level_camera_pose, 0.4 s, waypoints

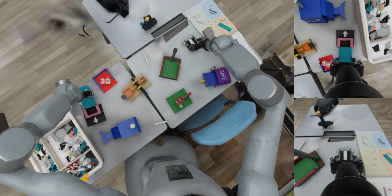R 272 1148 499, -28 87 41, 82 -1 57, 74. L -334 1098 166, -4 99 12, -94 1 -34, 68. Camera 1165, 0 99 15, 100 0 0
R568787375472587541582499557074 L416775291496599512406501466068

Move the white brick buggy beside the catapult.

R568787375472587541583500556010 L417775290496599511406500466028
